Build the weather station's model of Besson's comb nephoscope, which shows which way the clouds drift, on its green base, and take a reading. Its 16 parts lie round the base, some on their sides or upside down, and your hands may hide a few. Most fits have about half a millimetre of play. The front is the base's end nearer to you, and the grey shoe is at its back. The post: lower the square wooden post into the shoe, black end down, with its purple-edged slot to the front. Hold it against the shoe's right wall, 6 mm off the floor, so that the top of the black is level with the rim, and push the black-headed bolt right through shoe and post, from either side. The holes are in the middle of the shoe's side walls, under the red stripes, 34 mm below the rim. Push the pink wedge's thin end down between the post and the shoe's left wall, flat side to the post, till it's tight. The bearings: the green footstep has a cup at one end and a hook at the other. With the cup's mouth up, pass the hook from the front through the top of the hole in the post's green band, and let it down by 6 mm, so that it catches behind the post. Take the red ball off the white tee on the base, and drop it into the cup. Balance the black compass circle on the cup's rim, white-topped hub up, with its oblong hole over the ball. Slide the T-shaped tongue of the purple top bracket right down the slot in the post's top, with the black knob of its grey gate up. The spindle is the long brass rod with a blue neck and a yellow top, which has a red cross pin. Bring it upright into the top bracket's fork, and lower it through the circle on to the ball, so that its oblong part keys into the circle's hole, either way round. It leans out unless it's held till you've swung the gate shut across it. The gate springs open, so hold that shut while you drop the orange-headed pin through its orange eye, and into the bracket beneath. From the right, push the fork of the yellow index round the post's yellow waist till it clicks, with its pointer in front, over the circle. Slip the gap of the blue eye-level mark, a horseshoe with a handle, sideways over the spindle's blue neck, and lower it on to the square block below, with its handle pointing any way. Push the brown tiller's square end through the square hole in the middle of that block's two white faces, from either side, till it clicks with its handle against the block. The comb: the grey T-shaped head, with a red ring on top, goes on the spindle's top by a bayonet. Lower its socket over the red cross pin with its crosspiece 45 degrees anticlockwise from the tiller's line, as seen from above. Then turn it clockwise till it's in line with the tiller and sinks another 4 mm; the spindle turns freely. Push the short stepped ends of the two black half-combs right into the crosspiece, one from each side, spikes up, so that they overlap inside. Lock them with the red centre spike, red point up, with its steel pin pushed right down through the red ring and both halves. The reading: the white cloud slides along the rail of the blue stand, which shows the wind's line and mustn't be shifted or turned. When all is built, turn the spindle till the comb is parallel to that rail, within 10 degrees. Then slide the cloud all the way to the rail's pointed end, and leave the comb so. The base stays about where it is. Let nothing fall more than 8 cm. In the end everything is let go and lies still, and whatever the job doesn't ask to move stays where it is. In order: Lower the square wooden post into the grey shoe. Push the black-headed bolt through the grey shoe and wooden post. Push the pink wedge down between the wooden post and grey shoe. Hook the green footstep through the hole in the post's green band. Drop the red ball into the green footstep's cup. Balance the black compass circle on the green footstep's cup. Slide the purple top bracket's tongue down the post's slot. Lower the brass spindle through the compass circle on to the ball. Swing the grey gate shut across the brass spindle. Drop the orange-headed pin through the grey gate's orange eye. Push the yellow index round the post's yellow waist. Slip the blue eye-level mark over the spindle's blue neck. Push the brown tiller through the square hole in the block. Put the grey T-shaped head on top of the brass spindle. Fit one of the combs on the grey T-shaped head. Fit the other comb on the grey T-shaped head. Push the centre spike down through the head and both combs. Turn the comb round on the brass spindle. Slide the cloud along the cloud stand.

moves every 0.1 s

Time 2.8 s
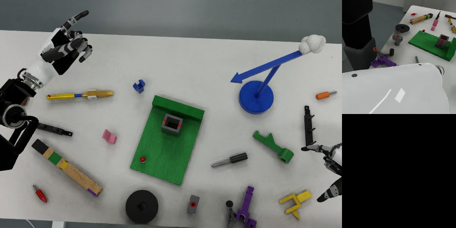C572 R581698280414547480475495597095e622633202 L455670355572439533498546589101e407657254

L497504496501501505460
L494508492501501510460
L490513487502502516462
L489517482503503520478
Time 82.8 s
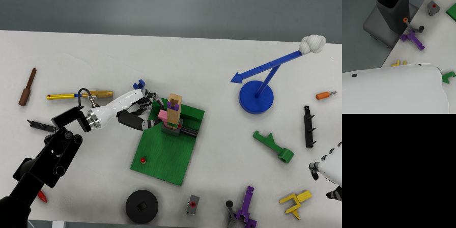C572 R578680270473590467450516585032e619622192 L496714317594517471530499595019e417678246

hold
hold
L501503500
L501507499
L500507499
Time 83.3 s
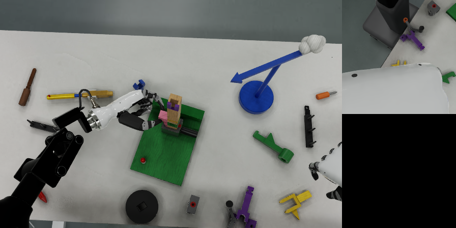C572 R578680270473590467450516585032e619622192 L496716317594517471530499595019e418678246

L500506499
L500505500
L501504500
L501502500
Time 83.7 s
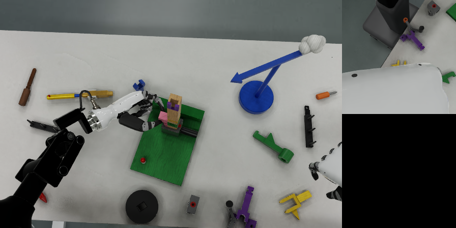C572 R578680270473590467450516585032e619622192 L496717317594517471530499595019e419679246

hold
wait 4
L500502500
L500503499
L500503499
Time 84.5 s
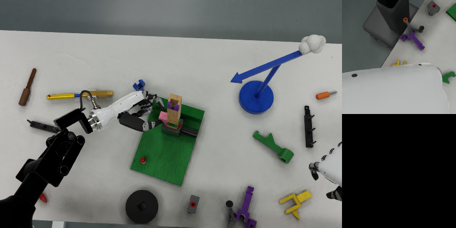C572 R578680270473590467450516585032e619622192 L496718318594517471530498595019e420679246

L500502500
L500502500
L500502499
L500502499
L500502500
L500502500
L500502499
L500502499
L500502500
L500502500
L500502499
L500502499
L500503500
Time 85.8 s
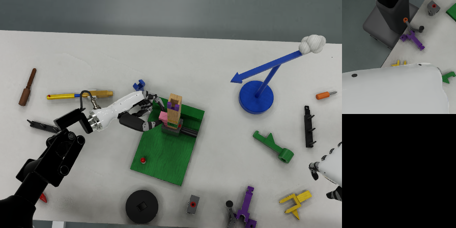C572 R578680270473590467450516585032e619622192 L496718318594517471530498595019e420679246

L500503500
L500503499
L500503499
L500503500
L500503500
L500503499
L500503499
L500503500
L499503500
L500503499
L500503499
L499503500
L500503500
L500503499
L500503499500500501520
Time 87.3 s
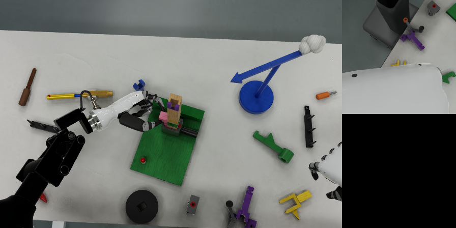C572 R578680270473590467450516585032e619622192 L496718318594516471530498595019e420679246

L500503500500500501520
L499503500500500501514
L498500501500500500505
L499499501
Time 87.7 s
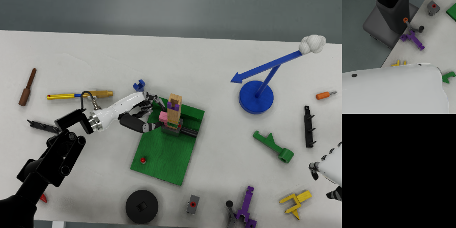C572 R578680270473590467450516585032e619622192 L496719317594517470530499595026e420679246

hold
hold
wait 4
R500500500500500500514 L495499501
R500500500500500500514 L490498502
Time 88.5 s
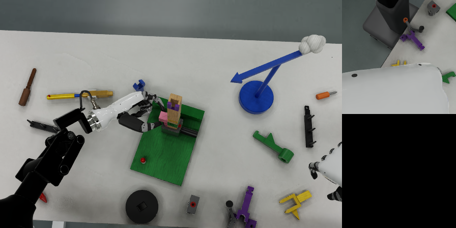C572 R578680270473590467450516585040e619622192 L495718317594517470531499595026e420678247

R500500500500500500509 L486498504
R500500500500500500505 L484497505
R497511507502498499500 L481494503
R495523514504496499500 L478491500500499499500
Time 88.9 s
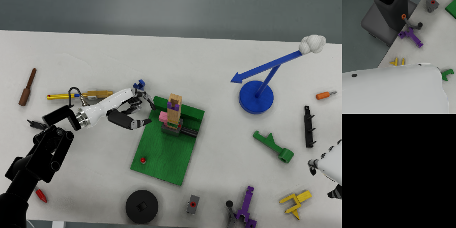C572 R578682273475592469450515585043e619624195 L488716319594517470531499595026e416676246

R489536517502489495500 L473485491500498498500
R486543520501485489500 L468481483
R486542522501484487500 L462477476499498499500
R490538525502484486500 L459473472
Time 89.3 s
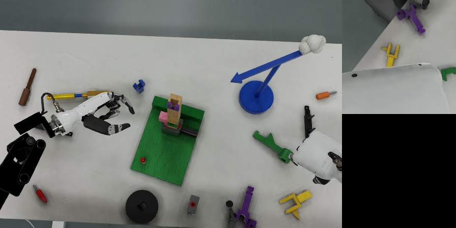C572 R577700281499595468438524575043e621634209 L474707312595514472528498596027e402673237

R493535530504484485500 L459473469
R493534534505484485500 L460473468
R490525529503488490500 L462473467
R488518522502491493500e487501529 L463472466
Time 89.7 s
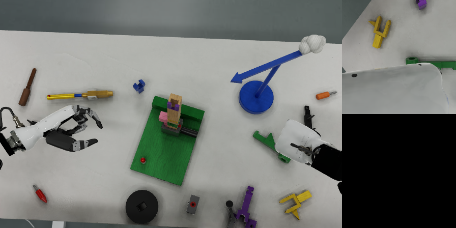C572 R577714292523593473432535564043e617642224 L458694299595514473528498596027e388662223

R491516520503492493500e487496526 L466472466500501502500
R491508526505491493500 L468473466500502503500
R491513522504491493500 L475478473500501503500
R490517518502491493500 L481484479500501502500
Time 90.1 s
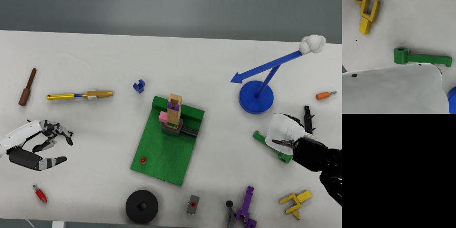C572 R575720300537591481429541557043e612642233 L446684287594517471530498595027e381647213

R492511510501494496500e489497516 L491492488
R493500505e495495507 L497499497
R497496504
R498498501
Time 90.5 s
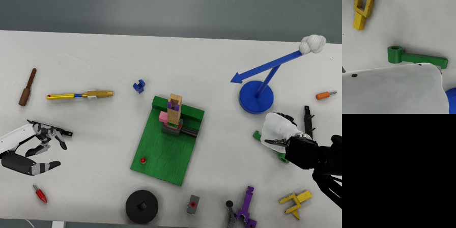C572 R574722302539590483428542555043e610642236 L444682286594517470530498595027e380644212

R498499501
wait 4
R500503493
R500506486
R502511482
R504514480498501499500e502492497
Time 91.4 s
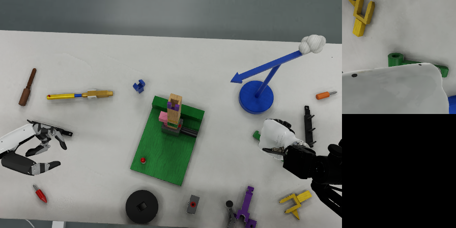C572 R572724298539591484427541555043e611642234 L444682286594517470530498595027e380644212

R505515484e500490500
R503506498
R504508497
R505510495
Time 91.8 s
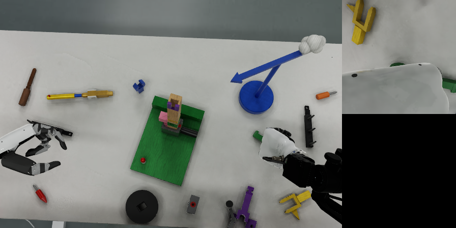C572 R574729294540590482428542555043e611640234 L444682286594517470530498595027e380644212

R505509497e497492504
R505509497e495489506
R500498506
R499499503
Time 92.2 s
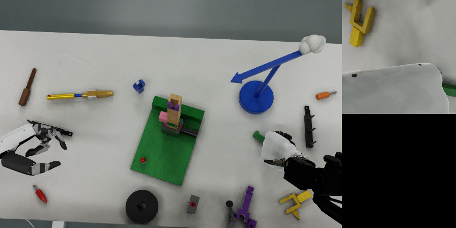C572 R575732293540590482428543555043e610638236 L444682286594517470530498595027e380644212

hold
hold
hold
hold
R501500500500500500460
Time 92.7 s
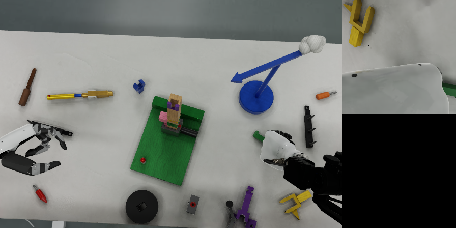C572 R575732293540590482428543555038e610638236 L444682286594517470530498595027e380644212

R501500500500500500460
R501500500500500500473
R501500500500500500473
R500500499500500500473
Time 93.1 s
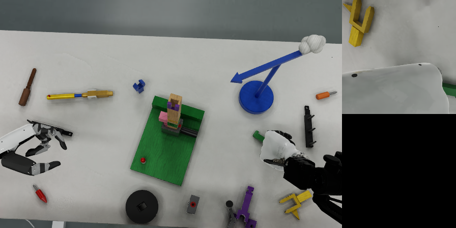C572 R575732293540590482428543555032e610638236 L444682286594517470530498595027e380644212

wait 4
R500495501
R499489501
R497484502
R497482502e497482501
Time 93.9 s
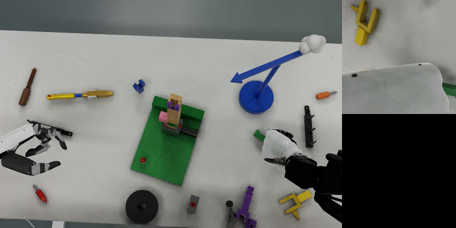C572 R575728292540590481428544555032e611636235 L444682286594517470530498595027e380644212

R494483501501502503490e498482500
R488480505503502505490
R481486497500505510490
R476490493499507514490
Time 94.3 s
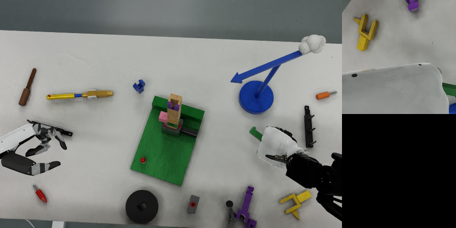C572 R569722292528594480427535559032e611632234 L444682286594517470530498595027e380644212

R468493489498508517490
R461494486497508520490
R457494486497507520490
R456495486496507520490
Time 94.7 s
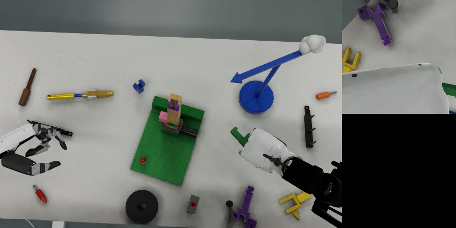C572 R552718288497597476428515568032e613634232 L444682286594517470530498595027e380644212

R453495485495507521490
R453495484495506521490
R454495484494506520490
R455495484493507520490
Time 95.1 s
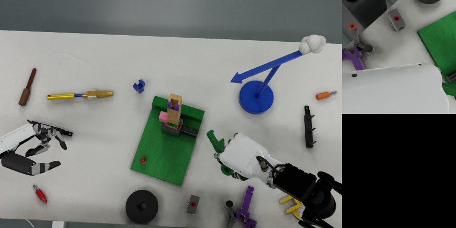C572 R535715284469591472433499574032e613639232 L444682286594517470530498595027e380644212

R456495485493507520490
R458496485492508520490
R461497487491509519490
R463497488491509518490
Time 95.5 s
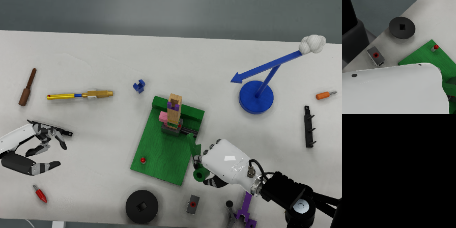C572 R517712280438573471447488584032e611649234 L444682286594517470530498595027e380644212

R466497490491509518490
R468498490490510518490
R471500493489511517490
R473500495489511517490
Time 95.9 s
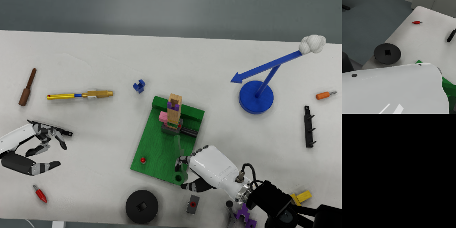C572 R506711279417550475465487593032e607660235 L444682286594517470530498595027e380644212

R476499498489512516490
R477500499489512516490
R479499502490512516490
R482499504490513515490
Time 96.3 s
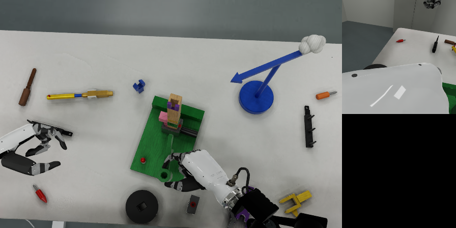C572 R498710280404526487485494599032e602671233 L444682286594517470530498595027e380644212

R486499505492511513490e488531485
R489499505493509511490e489529483
R494503501493507507490
R496501502495505505490
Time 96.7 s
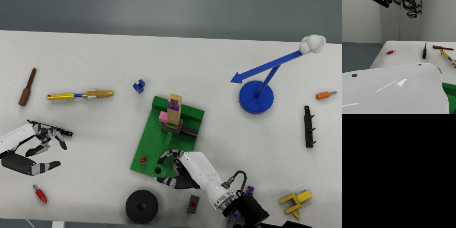C572 R495710283401513497498502600032e598680229 L444682286594517470530498595027e380644212

R499499508498503503490
R500499511e496510492
R500499507e497509492
R499503498
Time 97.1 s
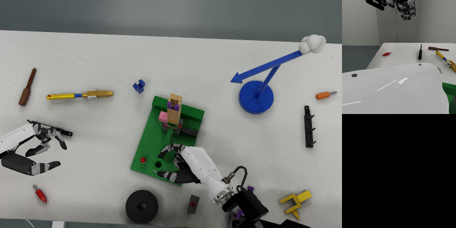C572 R496710286401511499500503600032e597682227 L444682286594517470530498595027e380644212

hold
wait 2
R499500501501500502490
R500500503502501504490
R502501504
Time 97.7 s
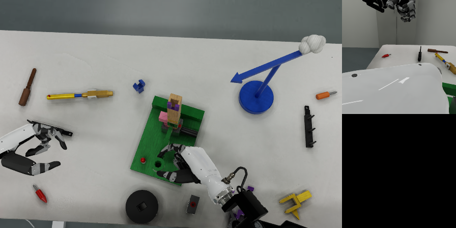C572 R495710286400508500500501600032e597683226 L444682286594517470530498595027e380644212

R502500504
R501499505e498505494
R501500506e498506494
R501502504
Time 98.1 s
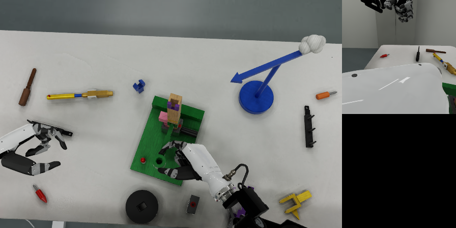C572 R496710288400508500500501600032e596685225 L444682286594517470530498595027e380644212

R502500506
R501500504
R501499502
R500499501
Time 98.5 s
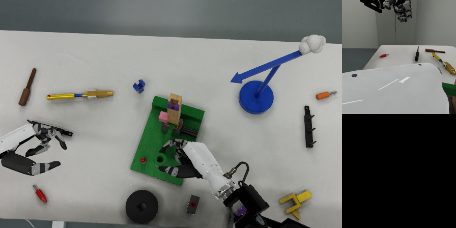C572 R496710289400508500500501600032e596685225 L444682286594517470530498595027e380644212

R500499501
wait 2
R502500506
R503500511
R503501513
R503500513
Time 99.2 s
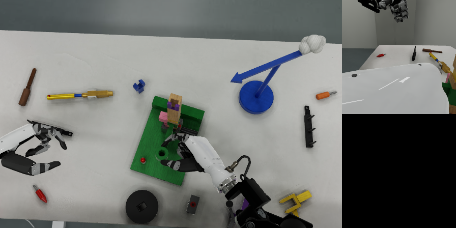C572 R498710294400508500501501600032e596684226 L444682286594517470530498595027e380644212

R502500510
R501500506
R501500504
R501500503
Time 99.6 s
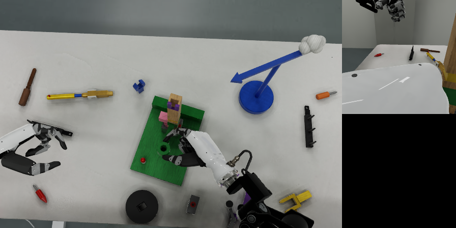C572 R499710296400508500501501600032e596684227 L444682286594517470530498595027e380644212

hold
hold
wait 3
R501500502499500500490
R501501502
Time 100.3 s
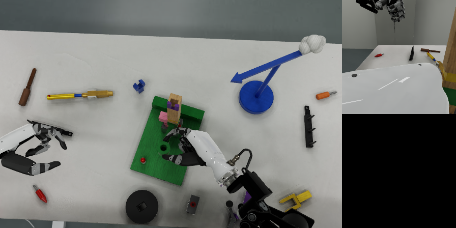C572 R499710296400507500500502600032e596683227 L444682286594517470530498595027e380644212

R501502501
R502503501
R502503501499500500490
R502504501
